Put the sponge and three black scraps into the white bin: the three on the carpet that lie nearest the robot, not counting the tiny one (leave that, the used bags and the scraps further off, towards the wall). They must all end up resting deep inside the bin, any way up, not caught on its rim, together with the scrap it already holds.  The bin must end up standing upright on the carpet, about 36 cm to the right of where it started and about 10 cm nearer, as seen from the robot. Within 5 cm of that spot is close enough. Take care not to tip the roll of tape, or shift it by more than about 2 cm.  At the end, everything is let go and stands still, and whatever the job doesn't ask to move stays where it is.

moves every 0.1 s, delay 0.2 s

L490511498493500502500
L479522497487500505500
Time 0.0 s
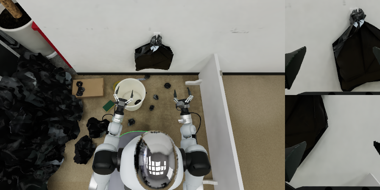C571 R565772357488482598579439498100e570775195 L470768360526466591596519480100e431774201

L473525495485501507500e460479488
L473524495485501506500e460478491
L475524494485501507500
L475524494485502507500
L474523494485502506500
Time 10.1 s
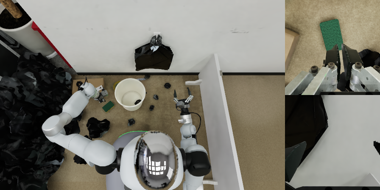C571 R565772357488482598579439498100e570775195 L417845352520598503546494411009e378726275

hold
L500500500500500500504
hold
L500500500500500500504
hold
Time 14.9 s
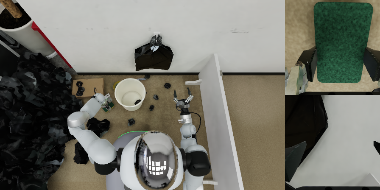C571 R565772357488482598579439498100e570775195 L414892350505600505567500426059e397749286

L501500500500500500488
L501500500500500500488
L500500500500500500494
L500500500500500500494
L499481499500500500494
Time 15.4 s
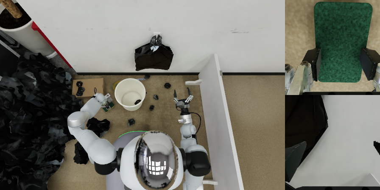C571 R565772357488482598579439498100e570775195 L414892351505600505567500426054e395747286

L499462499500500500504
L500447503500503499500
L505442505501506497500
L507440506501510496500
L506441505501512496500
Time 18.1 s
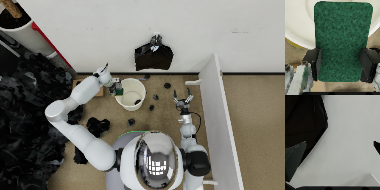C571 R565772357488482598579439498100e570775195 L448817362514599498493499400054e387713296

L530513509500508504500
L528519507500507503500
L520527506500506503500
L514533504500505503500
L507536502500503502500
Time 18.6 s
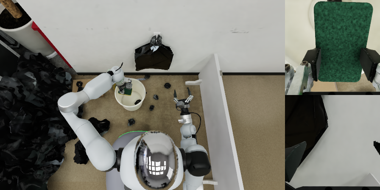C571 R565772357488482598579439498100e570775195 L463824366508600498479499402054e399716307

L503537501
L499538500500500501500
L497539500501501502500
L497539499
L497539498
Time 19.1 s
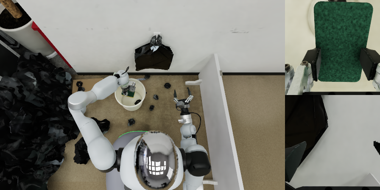C571 R565772357488482598579439498100e570775195 L465841368506600499475500403054e406724310

L497539499500500501500
L496539499
L497538499500501501500
L496538499
L496538499500500502500e516526496
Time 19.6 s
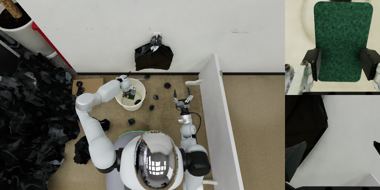C571 R565772357488482598579439498100e570775195 L465859368505600500473501404054e413734311

L495539499e518527495
L499524498
L497521500501500501500
L498522502
L499524498
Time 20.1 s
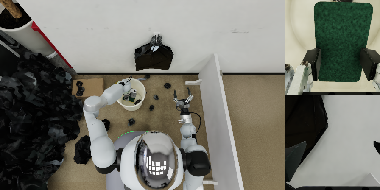C571 R565772357488482598579439498100e570775195 L464873369503600501472502404054e420743310

L497515498
L496512500
L497512501
L498513499
L497511499
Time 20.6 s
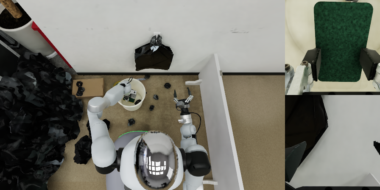C571 R565772357488482598579439498100e570775195 L464881368503600501472502404054e425747309

L497510499
L498510499500500501500
L498509499
L499507499500500500529
L498506500500500500529
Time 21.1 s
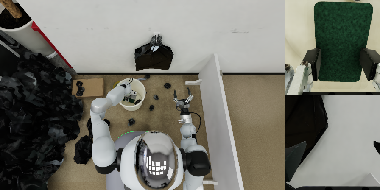C571 R565772357488482598579439498100e570775195 L464885368502600501472501404054e428749309

L498504499500500500521
L499502499500500500505
L498502499
L499502499
L498501499
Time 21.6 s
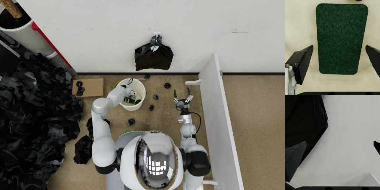C571 R565772357488482598579439498100e570775195 L464886368503600501471502404082e429750309

hold
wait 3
L502480497500503500500
L503460494500506500500
L506444495501508499500
L510439494501510498500
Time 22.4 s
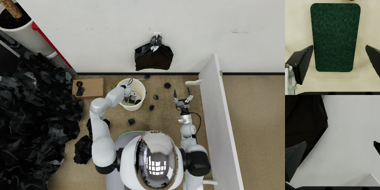C571 R565772357488482598579439498100e570775195 L463880366502600500468501405082e423745309

L510439492501510498500
L510438493501510498500
L509438493500510499500
L508438493501509499500e477474495
L508439492501510499500e478476492
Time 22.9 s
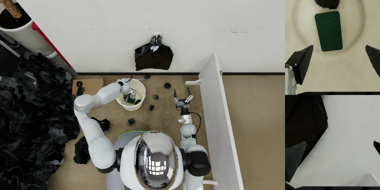C571 R565772357488482598579439498100e570775195 L466851362504600500454501411082e407729308

L509439490501510498500
L512445485501514497500
L512451477501518497500
L511467470501519497506
L511478469502519497506
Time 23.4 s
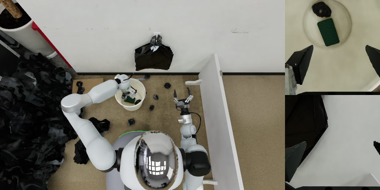C571 R565772357488482598579439498100e570775195 L469825354506600499435503424082e397718305

L510490465501519497508
L511495465501519497500
L510502465501519497506
L509506465501519498500
L507512465501518499505
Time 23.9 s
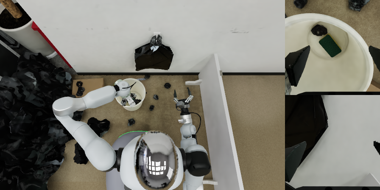C571 R565772357488482598579439498100e570775195 L473820339511599499414509450091e391714300

L507517465501517499500
L504523469500516499500
L503527472500514500500
L500530478500511501500
L501532479500511501500
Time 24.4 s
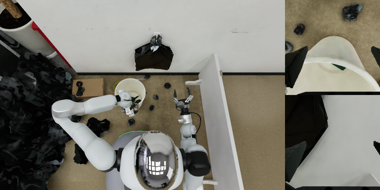C571 R565772357488482598579439498100e570775195 L475829325512599499404511476096e390716298

L499535485500509502500
L497536488499507503500
L496536491499505503500e509522501
L495536493500504503500e509523500
L496537493499504502500
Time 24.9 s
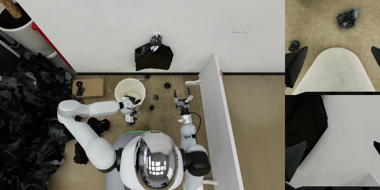C571 R565772357488482598579439498100e570775195 L475845319508600498401508492096e393723299

L496536495499505502500
L494537495500504503500
L495537494500504503500
L497523495499502502500
L496520497499502502500
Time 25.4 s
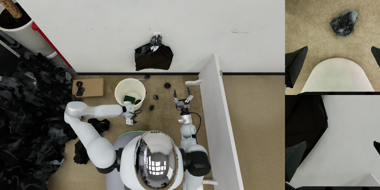C571 R565772357488482598579439498100e570775195 L473863316505600498400505500096e398732300

L497521499500503502500
L497523497500503502500e508515498
L497514497e504511497
L499511498
L500510501500501501500
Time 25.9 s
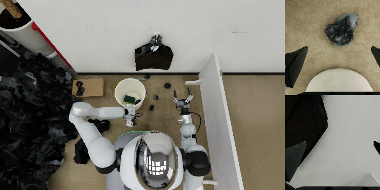C571 R565772357488482598579439498100e570775195 L472872314502600497400502504096e402738301

L499511500
L498509499500502501500
L498508499
L499508499
L499508499
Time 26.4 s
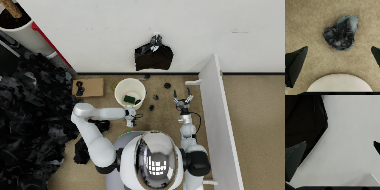C571 R565772357488482598579439498100e570775195 L472876314501600498400501506096e404740301

L498508499500501501500
L499505500
hold
hold
hold
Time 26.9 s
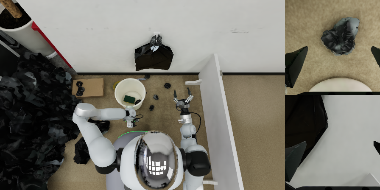C571 R565772357488482598579439498100e570775195 L471879314500600498400501507096e406742301

L499513501500502500494
L499527500500504500494
L496528499500503501491
L496523499500502501494
L498515500
L499511500
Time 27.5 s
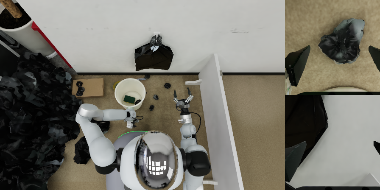C571 R565772357488482598579439498100e570775195 L471888314500600498401501511087e409746301

L499506500500500501494
L499502500500500500494
L500500500500500500488
L499500500500500500488
L499500500500500500488
